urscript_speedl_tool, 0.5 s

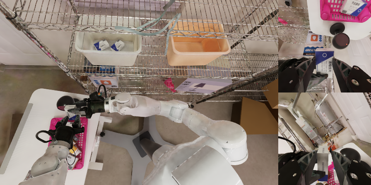R -273 631 102, -100 -1 -10, -8 61 79, 39. L -283 652 69, -8 60 80, -100 -1 -10, 43. Camera 876, 8 95 29, 100 -8 0

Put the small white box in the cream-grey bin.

speedl(in_tool([0.001, 0.000, 0.002, 0.00, -0.02, 0.00]), a=5) # right
rq_move(255) # right
speedl(in_tool([-0.002, 0.002, 0.000, -0.01, -0.01, -0.01]), a=5) # left
rq_move(255) # left
